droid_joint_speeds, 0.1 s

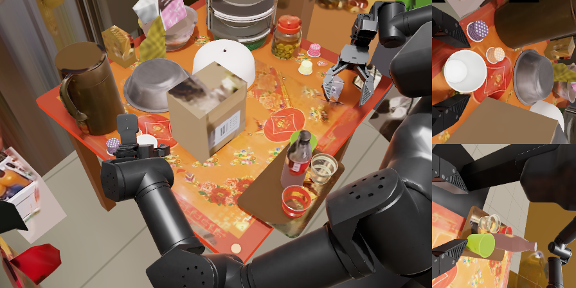R joints -52 -87 83 -98 -49 -34 83, 255 -258 139, -37 79 -49, 91 43 0, 87. L joints -45 42 -38 -79 29 44 -36, 633 199 56, 50 -51 -70, -71 -70 0, 88. Camera 37 586 921, 40 -48 -78, -76 -65 0

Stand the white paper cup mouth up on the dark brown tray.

[0.01, -0.01, 0.01, 0.01, -0.01, -0.02, 0.01, 0.19, 0.00, 0.00, 0.00, 0.00, 0.00, 0.00, 0.00, 0.23]
